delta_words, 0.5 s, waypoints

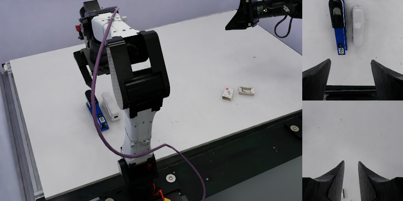R 275 543 989, -84 36 41, 51 27 82, 26. L -143 602 743, -17 91 38, 90 -2 43, 70. Camera 755, 0 67 74, 100 0 0

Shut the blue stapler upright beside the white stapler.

R right 0 tipaway 0 L left 5 up 2 away 3 tipaway 2 tipleft 1 open 1
